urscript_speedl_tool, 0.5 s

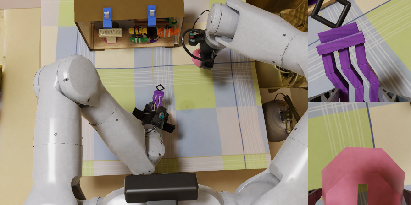R 162 962 369, -9 100 2, 15 -1 99, 65. L 7 1036 217, 12 68 72, 90 24 -37, 30. Camera 1116, 0 98 22, 100 0 0

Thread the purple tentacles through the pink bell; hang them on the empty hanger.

speedl(in_tool([0.040, -0.016, -0.021, -0.01, 0.03, 0.04]), a=5) # right
rq_move(86) # right
speedl(in_tool([0.013, -0.007, 0.009, 0.02, 0.12, 0.02]), a=5) # left
rq_move(255) # left
